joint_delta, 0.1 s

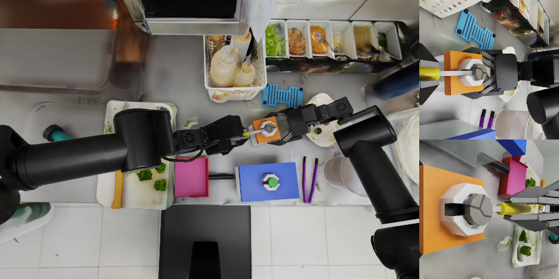R joints -30 -41 42 -62 -16 -19 82, 412 -202 48, -19 80 -57, 97 23 0, 64. L joints -68 34 -98 -108 65 24 2, 388 -105 119, 19 -78 -59, -97 -23 -1, 16. Camera 293 -6 707, 14 -1 -99, 0 -100 1

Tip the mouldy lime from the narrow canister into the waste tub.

R500500500500500500500490 L515508497507490476489484
